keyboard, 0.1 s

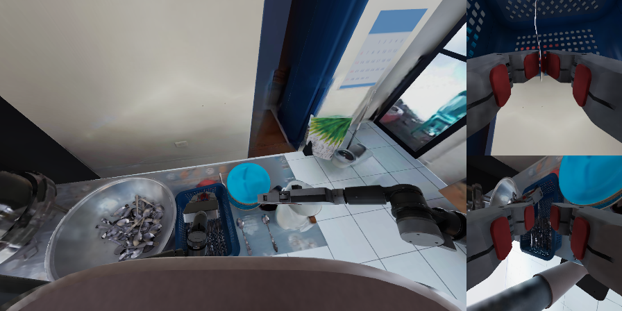R 120 630 279, -73 64 25, 69 70 20, 32. L -165 840 400, -12 71 69, -99 -5 -12, 11. Base. Head 0 50. Camera 943, 0 77 63, 100 0 0

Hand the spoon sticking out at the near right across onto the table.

R> x2 L> r1 w1 x1
